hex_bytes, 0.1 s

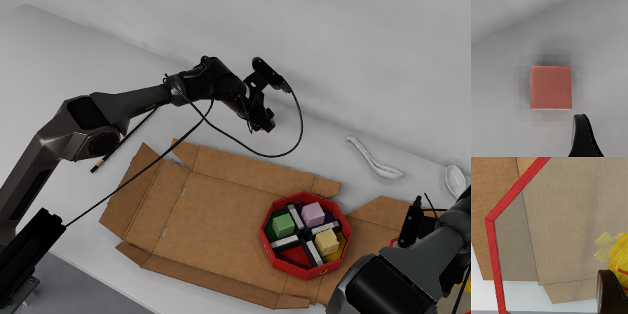R 349 866 413, 2 100 3, 42 -4 91, 24. L 61 904 799, 44 85 30, 56 1 -83, 43. Camera 984, 0 79 61, 100 0 0

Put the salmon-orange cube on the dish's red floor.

800800800800800800E6681C7BC80F8088077F08FC
